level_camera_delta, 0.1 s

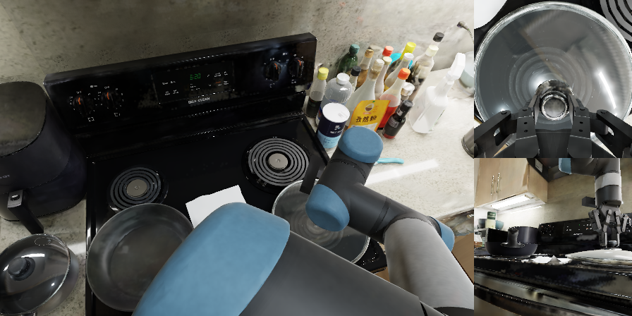R 232 718 355, 0 100 1, 39 -1 92, 37. Camera 847, 1 80 59, 100 -1 0

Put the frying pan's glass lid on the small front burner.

R498510498499500501526
